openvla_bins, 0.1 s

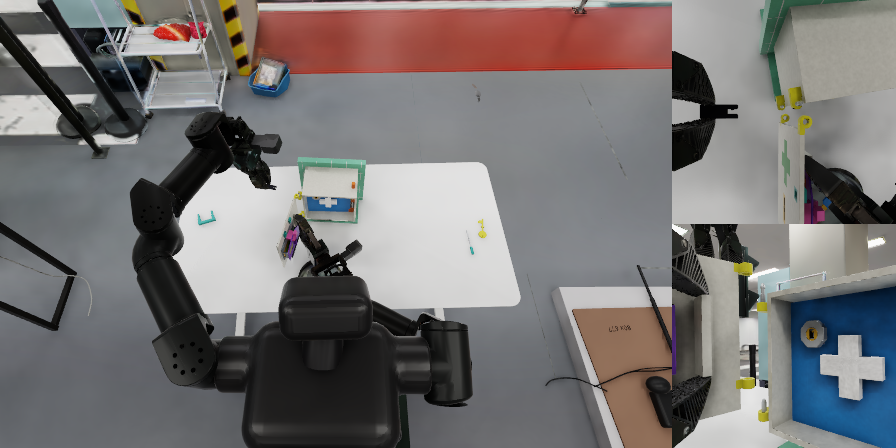R -130 -13 1277, -53 -74 41, 1 48 88, 70. L -222 -126 1239, 26 52 81, -23 85 -47, 13. Camera 1256, -1 -49 -87

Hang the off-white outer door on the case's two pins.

128 127 129 128 128 128 78 128 128 128 128 128 128 0
